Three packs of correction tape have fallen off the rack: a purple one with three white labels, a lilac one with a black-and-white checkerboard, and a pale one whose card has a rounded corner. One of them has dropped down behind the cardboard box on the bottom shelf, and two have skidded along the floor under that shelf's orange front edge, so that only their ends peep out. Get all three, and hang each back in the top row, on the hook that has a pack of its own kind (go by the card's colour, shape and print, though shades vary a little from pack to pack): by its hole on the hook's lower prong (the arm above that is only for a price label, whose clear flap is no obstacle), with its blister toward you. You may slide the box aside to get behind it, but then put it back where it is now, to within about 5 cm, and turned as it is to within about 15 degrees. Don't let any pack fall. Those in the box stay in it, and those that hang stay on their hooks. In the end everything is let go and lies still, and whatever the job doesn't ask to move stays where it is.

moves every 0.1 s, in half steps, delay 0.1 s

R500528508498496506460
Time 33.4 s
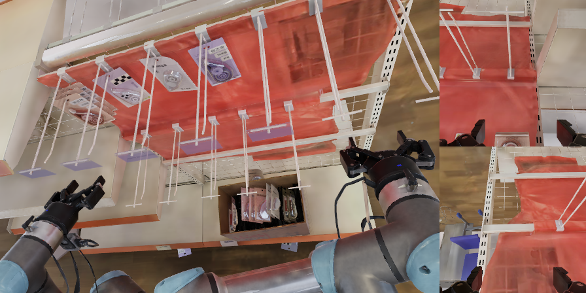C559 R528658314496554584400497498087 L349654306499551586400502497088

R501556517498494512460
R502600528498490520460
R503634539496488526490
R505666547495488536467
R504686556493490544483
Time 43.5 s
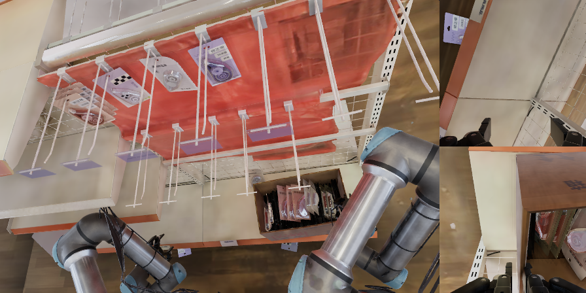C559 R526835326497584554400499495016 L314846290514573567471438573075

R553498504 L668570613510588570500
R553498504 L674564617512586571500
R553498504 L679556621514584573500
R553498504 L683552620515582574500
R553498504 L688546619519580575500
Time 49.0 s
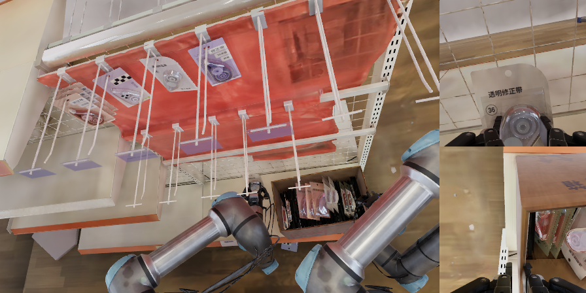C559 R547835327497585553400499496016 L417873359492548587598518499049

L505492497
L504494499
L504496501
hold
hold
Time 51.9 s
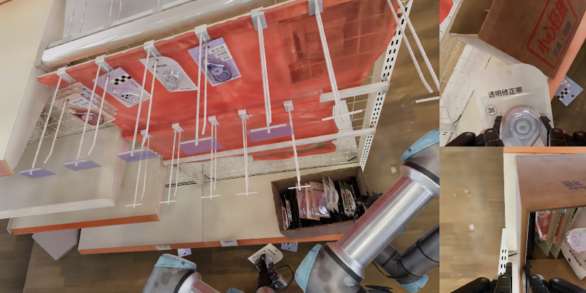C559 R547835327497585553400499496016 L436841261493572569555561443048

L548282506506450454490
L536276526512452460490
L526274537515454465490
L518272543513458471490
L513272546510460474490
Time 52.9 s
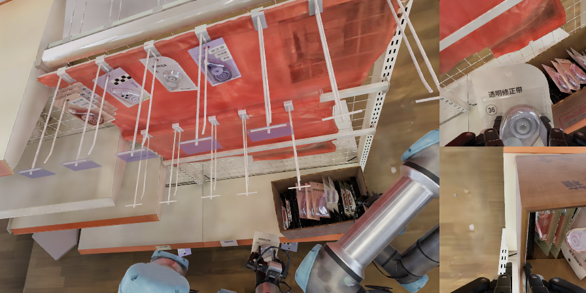C559 R547835327497585553400499496016 L445774269486569571589540478049

L479270527509474490490
L473270519509476490490
L470268516509476490490
L466268510511478493490
L462268507510480495490
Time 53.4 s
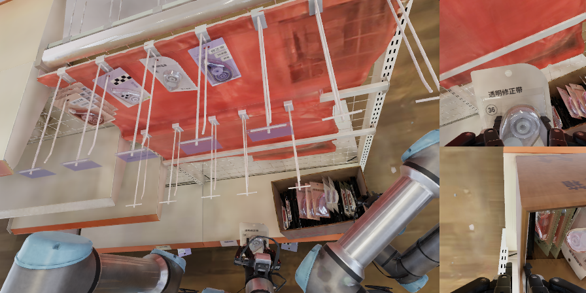C559 R547835327497585553400499496016 L442740272481566572593536492049

L457270506512482495490
L453270505514484496490
L448272505516488496490
L446272507518488497490
L445272510520492498490
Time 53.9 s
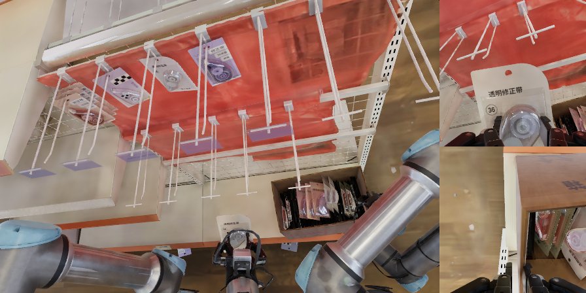C559 R547835327497585553400499496016 L436702273476561575594534503049

L444272512522492496490
L445272517525494495490
L444272519525496493490
L446274528530496492490
L446274534530496490490
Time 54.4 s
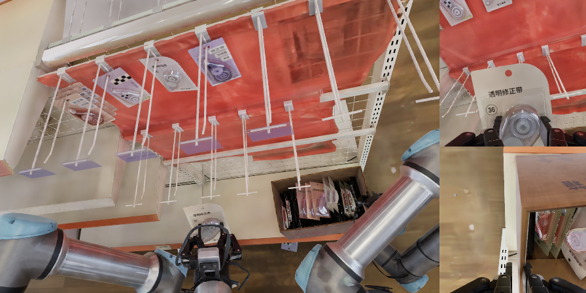C559 R547835327497585553400499496016 L429672274475553581595531509049

L450286550533494487490
L454296561536492486490
L465328573534492483490
L474354580532490485490
L483400564522492488490
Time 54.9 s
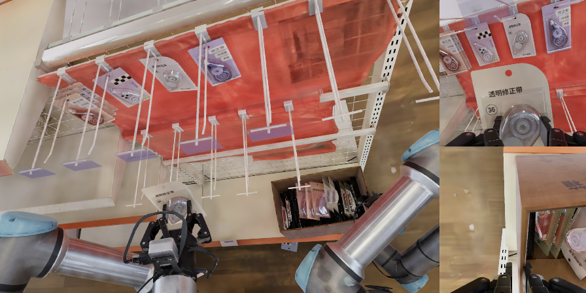C559 R547835327497585553400499496016 L422641283475540588596521517049

L491438543515496492490
L494466525507498496490
L498484512
L498492506
hold
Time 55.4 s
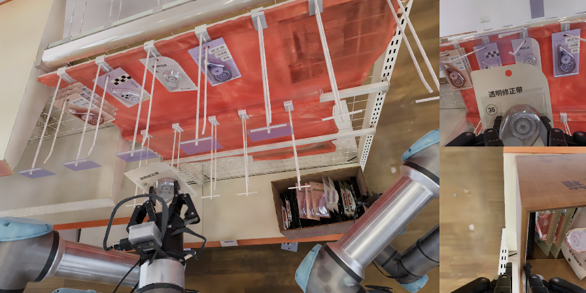C559 R547835327497585553400499496016 L421634288475536590596517520049

hold
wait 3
L499492510
L496482522
L494474534
L494470542
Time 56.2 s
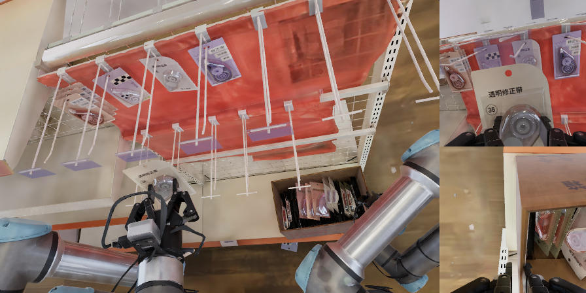C559 R547835327497585553400499496016 L420632290475536590596517521049

L495476544
L496484543
L497494539
L498502535
L498506533
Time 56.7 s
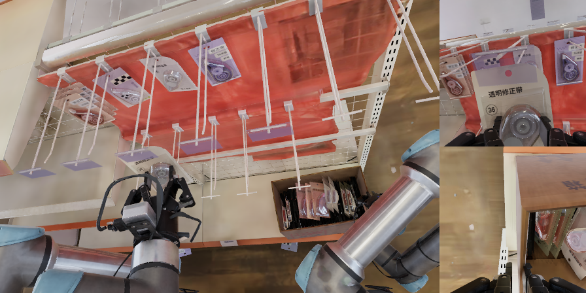C559 R547835327497585553400499496016 L420630296475536590596517520049

L499510531
L499510531
L499510531
L497512530
L498512529
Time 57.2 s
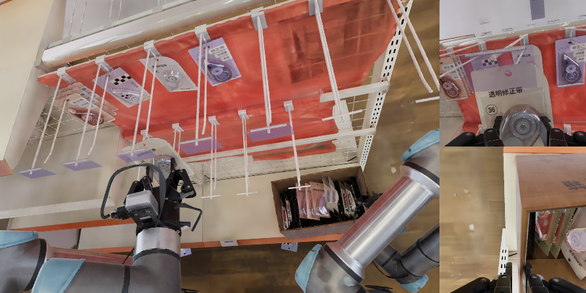C559 R547835327497585553400499496016 L420631301475536590596517520049

L498512529
L498512529
L498510527
L498508527
L498506527
